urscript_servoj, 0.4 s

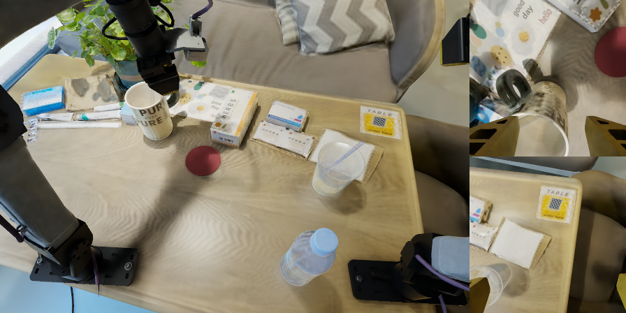R joints -13 77 97 -85 -6 -10, 268 -352 300, 45 1 -89, -1 -100 -2, 94. L joints -21 103 100 -76 2 50, 345 169 183, 16 -10 -98, -94 -33 -11, 48. Camera -82 0 551, 54 4 -84, 5 -100 -2
servoj([-0.2247, 1.3353, 1.6940, -1.4762, -0.1102, -0.1794]) # right
rq_move(0) # right
servoj([-0.3687, 1.7991, 1.7422, -1.3264, 0.0428, 0.8672]) # left
rq_move(124) # left

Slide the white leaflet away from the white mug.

servoj([-0.4720, 2.0336, 1.9532, -1.3879, 0.0048, 1.1570]) # left
rq_move(161) # left
